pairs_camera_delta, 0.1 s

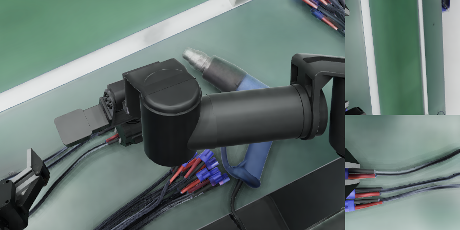R -94 35 831, -21 35 92, -44 -87 23, 16. L -258 66 625, -25 -61 75, 95 -31 7, 107. Camera 845, 0 -25 -97

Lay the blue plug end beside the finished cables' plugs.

R: position x=-2 y=+4 z=+5 rotation rx=+0.2 ry=-0.1 rz=+0.1 grip=-16
